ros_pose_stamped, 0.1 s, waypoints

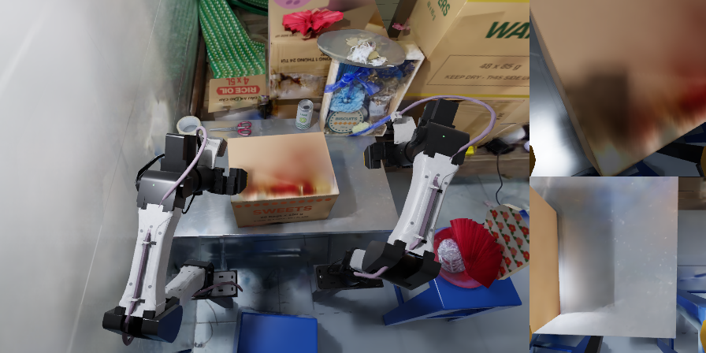R 253 -320 294, 46 0 -89, 0 -100 0, 94. L 225 124 295, 48 -47 -74, -37 -87 31, 93. Camera -141 39 927, 49 -2 -87, -6 -100 -1
right_pose: {position: {x: 0.2530, y: -0.3197, z: 0.2939}, orientation: {x: -0.971, y: 0.000, z: -0.239, w: 0.000}}
right_gripper: {position: 0.0937}
left_pose: {position: {x: 0.2255, y: 0.1241, z: 0.2946}, orientation: {x: 0.924, y: -0.136, z: 0.290, w: 0.211}}
left_gripper: {position: 0.0932}

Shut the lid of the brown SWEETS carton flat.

finished: true
